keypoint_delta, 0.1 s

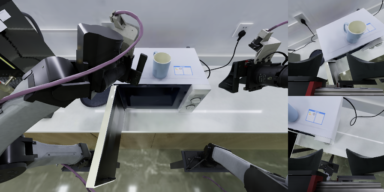R 340 327 285, -21 63 75, 97 2 25, 86. L -59 280 318, 30 36 88, 91 17 -38, 87. Camera 668, 0 83 56, 100 0 0

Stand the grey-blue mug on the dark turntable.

R500500500496500499505500501 L532504497498498502494509495
